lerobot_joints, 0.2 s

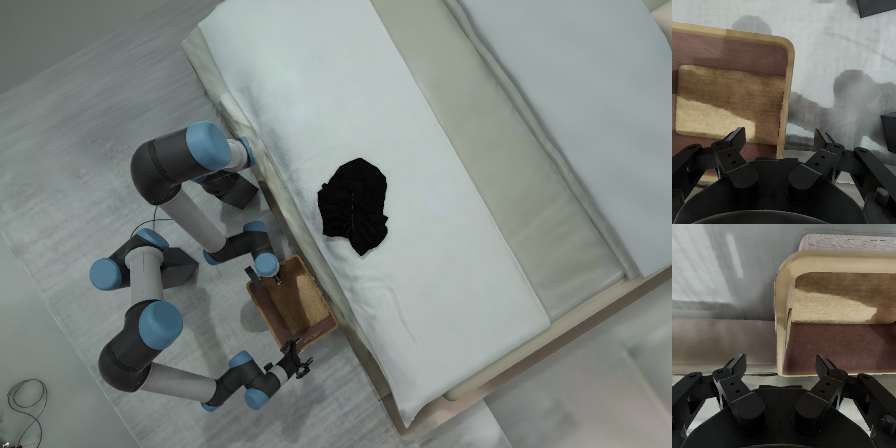R joints -190 -42 89 -145 -53 104, 745 -93 282, 21 58 -79, -94 35 1, 85. L joints -212 -73 130 -150 -101 73, 427 86 305, -5 -19 -98, -96 27 0, 85. Camera 598 327 1587, -6 6 -100, 79 61 -1
{"right_j1.pos": -189.7, "right_j2.pos": -42.2, "right_j3.pos": 89.4, "right_j4.pos": -145.3, "right_j5.pos": -52.7, "right_j6.pos": 103.6, "right_grip.pos": 100, "left_j1.pos": -211.9, "left_j2.pos": -72.9, "left_j3.pos": 130.4, "left_j4.pos": -150.4, "left_j5.pos": -100.9, "left_j6.pos": 73.4, "left_grip.pos": 100}

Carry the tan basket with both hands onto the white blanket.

{"right_j1.pos": -189.7, "right_j2.pos": -42.2, "right_j3.pos": 89.4, "right_j4.pos": -145.3, "right_j5.pos": -52.7, "right_j6.pos": 103.6, "right_grip.pos": 100, "left_j1.pos": -212.5, "left_j2.pos": -69.5, "left_j3.pos": 131.4, "left_j4.pos": -154.5, "left_j5.pos": -101.8, "left_j6.pos": 77.6, "left_grip.pos": 100}
